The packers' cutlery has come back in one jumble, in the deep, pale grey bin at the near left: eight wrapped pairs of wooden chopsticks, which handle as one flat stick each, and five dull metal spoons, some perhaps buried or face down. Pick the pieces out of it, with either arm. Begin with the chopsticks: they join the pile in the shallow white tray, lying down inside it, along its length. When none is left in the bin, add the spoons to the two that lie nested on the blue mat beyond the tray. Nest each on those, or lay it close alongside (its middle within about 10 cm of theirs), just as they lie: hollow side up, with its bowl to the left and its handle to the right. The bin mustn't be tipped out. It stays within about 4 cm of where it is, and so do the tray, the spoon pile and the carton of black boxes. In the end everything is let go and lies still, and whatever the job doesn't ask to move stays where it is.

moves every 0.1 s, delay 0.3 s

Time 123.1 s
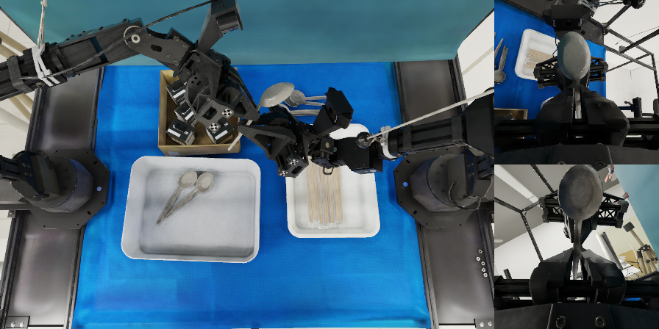C574 R494630304416447508482542589006 L502626306577559475509451413007

R499502499
R499501498
R499501497
R499501498
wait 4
L500499501500500499523
L500500501500500499523
L500500501500500500516
R501498500
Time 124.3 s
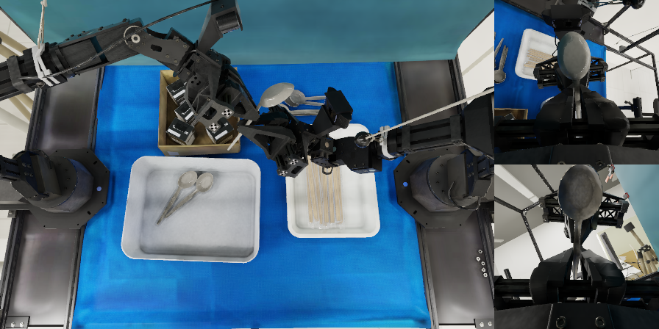C574 R494630304416447508482542589006 L502626306577559475509451413009

R501498500
hold
R501498500
R501498500 L491494504
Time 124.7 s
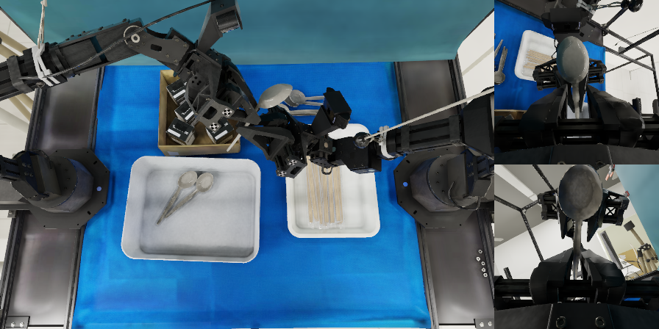C574 R494630304415448507482542589006 L502626306577558475508451413028

R501498500 L481487507
R506505506502504492495 L467499503498496507500
R511512513505507484495 L457515495496493514500
R520524527510513471495 L457541484495491522500
